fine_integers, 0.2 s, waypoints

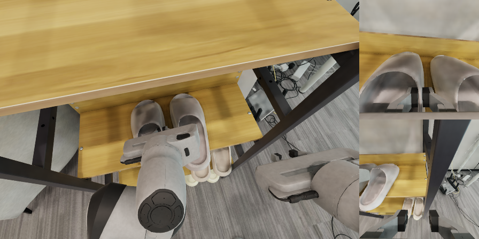R 341 -245 817, 64 0 -77, -1 -100 0, 31. L 503 24 737, 76 -7 -65, 0 -99 10, 6. Camera 290 12 1216, 44 -9 -89, -22 -98 -1
34097,-24521,81741,29490,-96,10757,3098,50250,2412,73666,27703,648,12640,619

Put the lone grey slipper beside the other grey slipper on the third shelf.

34094,-24519,81741,29480,-90,10740,3167,50344,2488,73400,27645,666,12743,2153
